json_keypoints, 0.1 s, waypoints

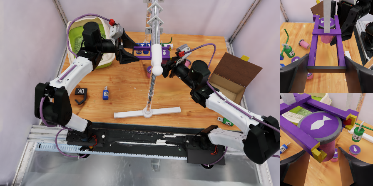R 311 -62 273, 73 68 -4, 68 -73 -2, 50. L 308 63 332, 4 -100 0, -100 -4 1, 64. Camera -193 27 921, 46 2 -89, 6 -100 1
{"right": {"points": [223.2, -143.2, 277.5, 287.3, -35.9, 273.8, 335.0, -87.4, 272.1]}, "left": {"points": [303.5, 182.7, 332.5, 266.5, 61.1, 332.5, 350.5, 64.5, 332.0]}}

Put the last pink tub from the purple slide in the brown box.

{"right": {"points": [224.6, -143.9, 287.4, 287.1, -35.9, 282.8, 335.1, -85.9, 282.6]}, "left": {"points": [304.4, 182.7, 332.6, 275.7, 61.4, 332.5, 343.2, 64.3, 332.1]}}
